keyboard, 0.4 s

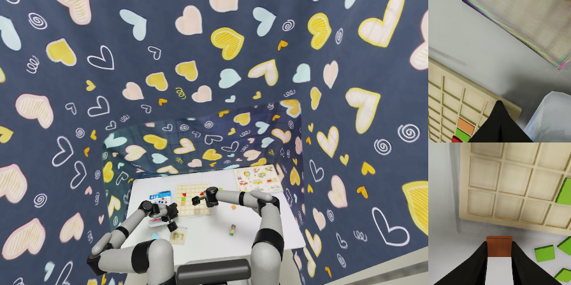R -32 1124 524, 1 100 1, -24 -1 97, 23. L -238 1146 468, 35 92 17, -85 39 -35, 0. Camera 1164, -1 74 68, 100 1 0

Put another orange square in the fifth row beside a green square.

R> a36 f3 w20 e6 x4
